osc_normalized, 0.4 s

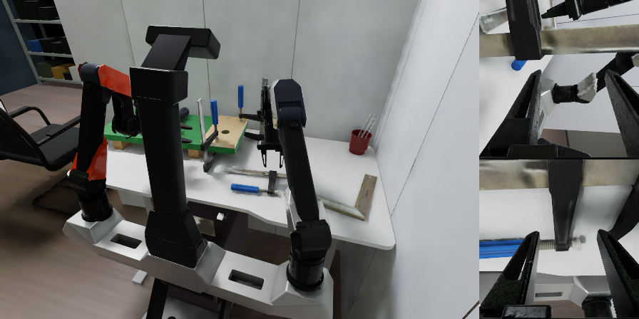R 348 -159 73, -16 -11 -98, 19 -98 8, 47. L 300 146 167, 26 -96 -14, -10 -18 98, 52. Camera -427 -311 610, 79 28 -55, 34 -94 -1

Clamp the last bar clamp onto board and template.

[-0.040, -0.022, -0.043, 0.023, 0.087, -0.077, 0.03, 0.000, 0.000, 0.000, 0.000, 0.000, 0.000, -0.15]
